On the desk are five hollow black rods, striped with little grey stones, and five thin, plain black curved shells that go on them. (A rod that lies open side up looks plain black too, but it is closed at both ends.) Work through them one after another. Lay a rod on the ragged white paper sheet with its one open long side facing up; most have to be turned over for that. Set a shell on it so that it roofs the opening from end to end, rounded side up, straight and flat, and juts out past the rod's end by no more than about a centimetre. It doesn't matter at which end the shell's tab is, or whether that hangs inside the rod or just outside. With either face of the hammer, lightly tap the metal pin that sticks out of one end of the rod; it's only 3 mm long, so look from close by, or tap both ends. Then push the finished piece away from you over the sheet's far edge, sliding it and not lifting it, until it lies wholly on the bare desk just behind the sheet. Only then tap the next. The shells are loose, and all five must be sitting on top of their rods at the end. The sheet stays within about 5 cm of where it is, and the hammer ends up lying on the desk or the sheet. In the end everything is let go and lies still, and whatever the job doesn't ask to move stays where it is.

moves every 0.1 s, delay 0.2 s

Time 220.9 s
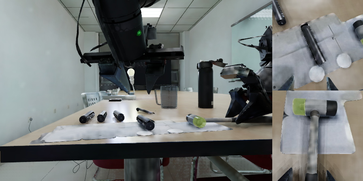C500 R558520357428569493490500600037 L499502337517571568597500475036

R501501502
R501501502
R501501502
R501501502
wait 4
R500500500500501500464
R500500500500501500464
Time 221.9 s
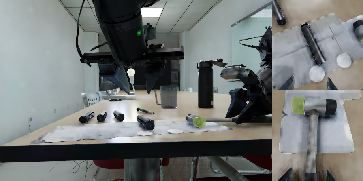C500 R559520357428569493490500600037 L499502337517571568597500475036

R500500499500500500478
R500500500500500500485
R500499500500500500485
R500499499500500500485
R500492499 L485500499
R500485499 L470501498
R500484499 L474499499
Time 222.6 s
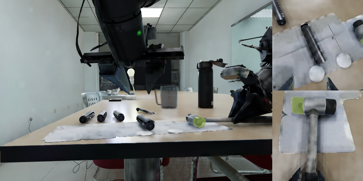C500 R559521357428569494491500600017 L499502336517571568597500475036

R493476494500500499490 L491498501
R487468489500499499490
R476471481500497498490
R470481476500497497490
R474490479500498497490
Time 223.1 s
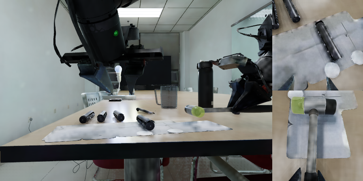C500 R555511355430571493489500599017 L491502336516571568597500477036

R475492481501498497490
R474493480502498496490
R473493479502497496490
R473494481502497497490
R477497484501498497490
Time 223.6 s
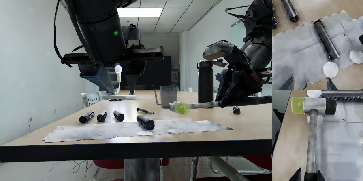C500 R542509344435575489484501599017 L491502336518571568597499476036

R481498486501499498490
R485497490502499498490
R489500493
R491503495
R493505496
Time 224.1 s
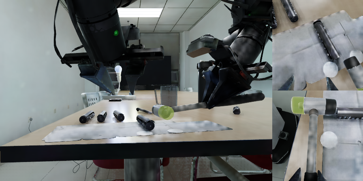C500 R533509337439578487481501598017 L491502336518571568597499475036

R494503497
R495501499502499500490
R496501500
R498503500
R499505500
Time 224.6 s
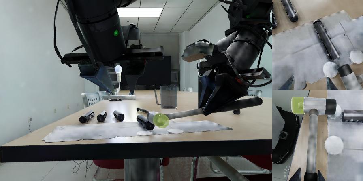C500 R531512335440579487481501598017 L491502336518571568597499475036

R499503501
hold
hold
hold
hold
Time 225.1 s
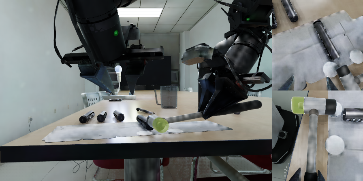C500 R531513335440579488481501598017 L491502336518571568597499475036

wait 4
R498503500
R497508500
R496506508
R496503515
R496499518
R497499511
R499500503
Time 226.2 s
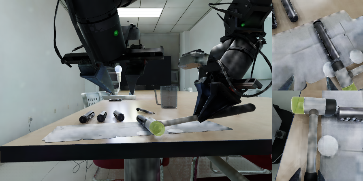C500 R530515339440579488480499598017 L491502336518571568597499475036

hold
R500498496
R501498493
R502497491
R501495492
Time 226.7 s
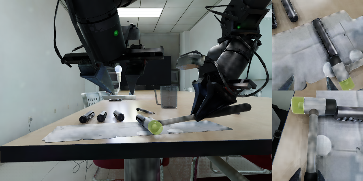C500 R530516340440579488480500598017 L491502336518571568597499475036

R501495493
R502496493
R501497495
R501497498
R501498500
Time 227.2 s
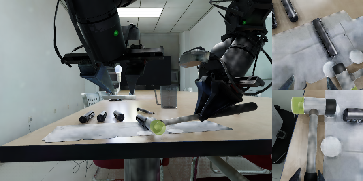C500 R530515336440579488480500598017 L491502336518571568597499475036

R500498500
R500498500
R500498500
R500498500
R500498500
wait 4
R502493501 L503502499500497499494
R504486502 L506504499500494499494
R514483511500502502490 L511509499501488500486
R523484518500502504490 L514513498501484501489
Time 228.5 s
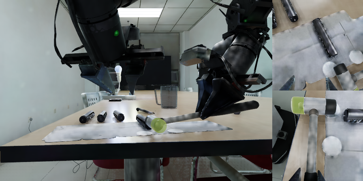C500 R531512337440579488481501598017 L493503336517571568597498478031

R518491513499501503490 L508510498500488501494
R519500512498500503490 L505508499500489501489
R522503515498500504490 L508508500501487501489
R528504521499502505490 L510511498501486501494
R531503522499502504490 L508512498500486501500
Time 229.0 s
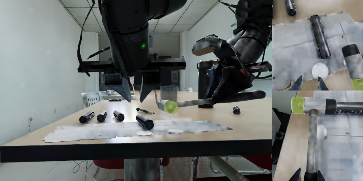C500 R539508344436576490484500599017 L499507335506571570600498493014

R529502521499501505490 L507510500500486501500
R525503518499501505490 L506510501501487502500
R521508514499501504490 L503510504501489502500
R516510510499500504490 L500508508501492502500
R511510507498500503490 L498506509501494502500
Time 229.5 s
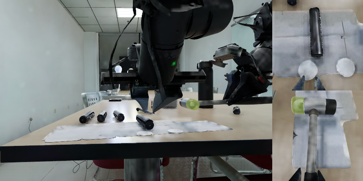C500 R556510356430571494490499600017 L505512335492571570599498514010

R505511503 L496503509501496502500
R500512500 L494502507501498502500
R498512499 L495501506
R499511499 L496501505
R499510500 L497501504
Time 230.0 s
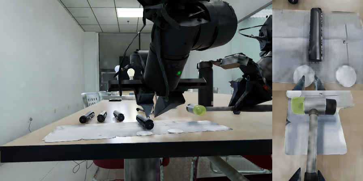C500 R559515358429570494491500600017 L505514338489571569598498518010

R499510499 L497501503
R499510499 L497501502
R499510499 L497501501
R499507499 L498501501
R499504499 L498501501
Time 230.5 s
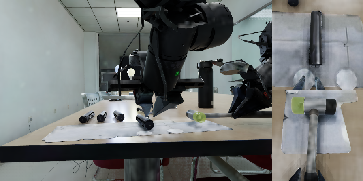C500 R559518358429570494491500600017 L505514339489571569598498518010

R499502499 L498501501
R499502499 L498501500
R499502499 L498501500
R499502499 L498501501
L497501501
L497501501
L498501501
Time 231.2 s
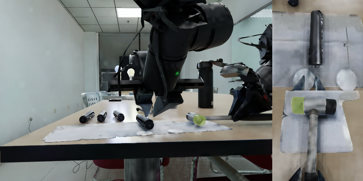C500 R559519358428570493490500600017 L505514339489571569598498518010

L498501500
L498501500
L497501501
L497501501
R500500500500500500525 L497501501
R500500500500500500525 L498501501
R500501499500500500520 L498501500
R502503499 L498501500
R502503499 L497501501
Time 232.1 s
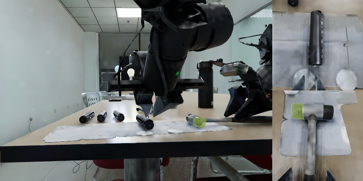C500 R558518358427568493491500600040 L505514339489571569598498518010

R502503499 L497501501
R502503499 L497501501
R502494499 L499505501
R502484500 L500509502
R503475501500503498500 L502515504
R504470502500506498500 L503518506
R506479506499512498500 L501514509
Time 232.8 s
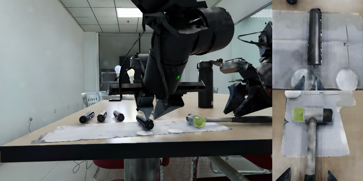C500 R558514358427568494492500600041 L506517340489571569598498518010

R509490509498518498500 L499507511
R510499512498521497500 L497502514
R510500514498522497500 L496501515
R510500516499523497500 L496501518
R510500516499523498500 L496501519
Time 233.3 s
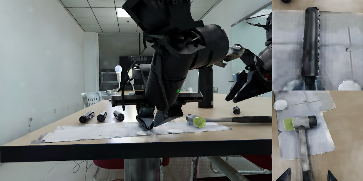C500 R560508361428569510517503599041 L506521345488571570598498519010

R511500517499524497500 L495502520
R513500517499524497500 L495502519
R514501517499524496500 L495501520
R513501517499524496500 L496501520
R513500517499524496500 L496501520
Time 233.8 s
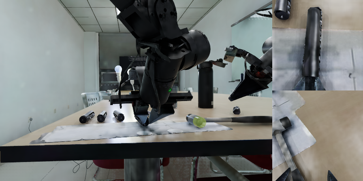C500 R563508366436571531549507587041 L504521354488571570598498519010

R513499518499524496500 L495502519
R514499518499524496500 L495502519
R514499517500525496500 L496502520
R514499517500525497500 L496501520
R514498518501525497500 L496501519
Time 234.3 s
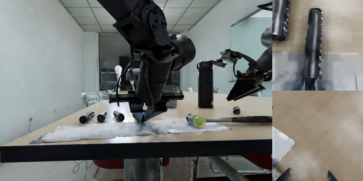C500 R566508371452574546575508565041 L502521364488571569598498519010

R515497518501525496500 L496501519
R515496518501525496500 L496502518
R516496518501525497500 L496502514
R516496517501525497500 L497502510
R516496516501526497500 L499501505
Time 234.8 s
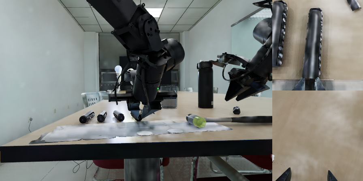C500 R569509376469577556592508539041 L500521372488571569598498519010

R515495517501526496500 L500501502
R516494518501526496500
R517495517501526497500
R517497515501526497500
R516497514500526497500
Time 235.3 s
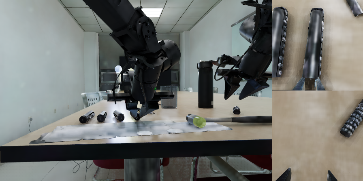C500 R573508381494580560600505502041 L499521374488571569598498519010

R516497514500525496500
R516497512501523496500
R514497509501518497500
R513496509501517497500
R513496509502517496500
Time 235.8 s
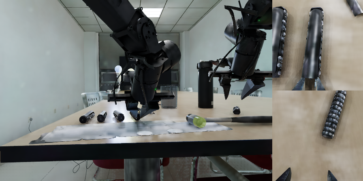C500 R576509386513582556596503473041 L499521374488571569598499519010

R513496509502517496500
R513496508501516496500
R512496507502514496500
R510496505502510496500
R509496504502506497500
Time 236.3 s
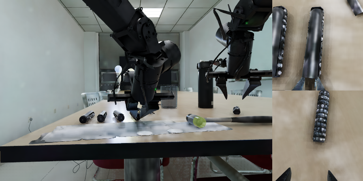C500 R579509389524583551589501455041 L499521374487571569598499519010

R509495504503505497500
R508495504503504497500
R509495504503504496500
R509495504503504496500
R509495504503504496500
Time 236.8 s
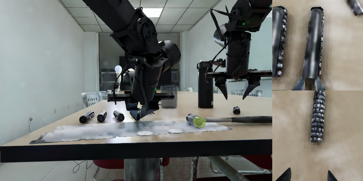C500 R579509389525583550588501453041 L499521374487571569598499519010

R508495504503503496500
R508495504503503496500
R508495504503503496500
R508495504503504496500
R508495504503504496500
R506496504503503497500
R505496504503502498500
R505496504503502498500
R505497503502502498500
R505497503502502498500
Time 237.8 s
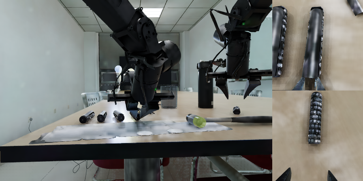C500 R580508389527582550587500451041 L499521374487571569598499519010

R505497503502502498500
R505497503502502498500
R505497503502502498500
R505497503502502498500
R504497503502502498500
R503498502
R501499501
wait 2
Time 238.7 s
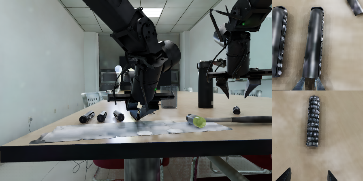C500 R581508389529581550587499450041 L499521374487571569598499519010

R503502505 L501498496
R505505509 L502495493
R510510517 L502485489500499498500
R514513523499500501500 L500473488501499496500
R514516525 L496469491502500490500
R514518523 L492474494502501486500
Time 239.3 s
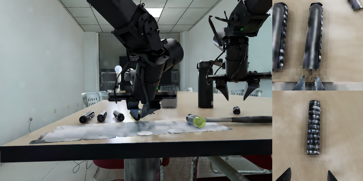C500 R583511396530581551586500450041 L500517371488571569598499519010

R509520516 L492482496501503480500
R505520511 L491485499502503477500
R500515506 L492485500502504475507
R499510504 L494485500503504475507
R499504502 L495484499503504475508
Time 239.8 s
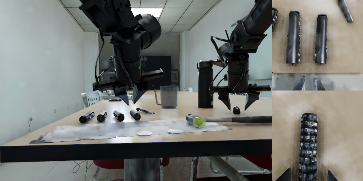C500 R589521402530582549586499449041 L493510368508571570595473516013

R499503501 L495484499503504475505
R499502500 L494483498503504475506
L494482498503505475500
L494482498503505475506
L494481498503505475500
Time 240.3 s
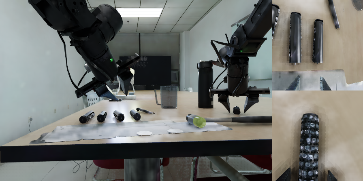C500 R589521403530582550586500449041 L488506367532563571582445513022

L493481498504505476506
L493480497504505476500
L493480497504505475506
L493480497504505475500
L493479496504505475506
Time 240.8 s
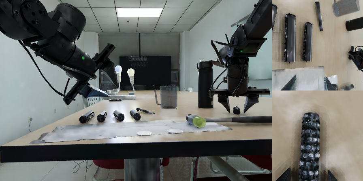C500 R589522403529582550586500450041 L482501366553547570559420509031

L492479495504505476500
L492478495504506476506
L493480496504506478500
L496486496503505484500
L497487495503504487500
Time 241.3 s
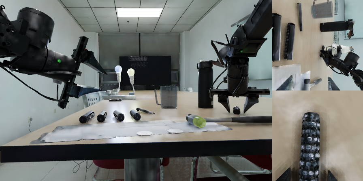C500 R589522403529582550586500450041 L476495365569521569524403505041

L497489495502504488500
L497490495502504489500
L496490496502504489500
L498492496502503492500
L498492495502503493500
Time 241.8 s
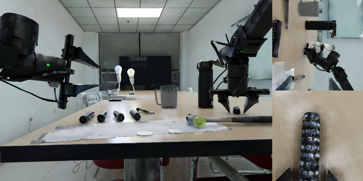C500 R589522403529582550586500450041 L474492365573508568507400503041

L497492495502504492500
L499494495502504494500
L501495496502503497500
L502496496502502499500
L501497496
